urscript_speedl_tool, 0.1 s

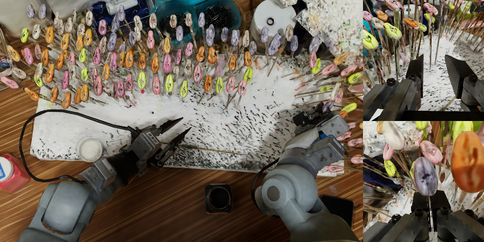R 310 1049 308, 40 58 71, 66 35 -66, 3. L 4 1006 250, 72 34 61, 64 0 -77, 26. Camera 1210, 0 97 25, 100 0 0

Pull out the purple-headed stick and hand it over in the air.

speedl(in_tool([0.059, -0.009, -0.054, 0.00, 0.03, 0.02]), a=5) # right
rq_move(255) # right
speedl(in_tool([0.000, 0.000, 0.000, 0.00, 0.00, 0.00]), a=5) # left
rq_move(192) # left
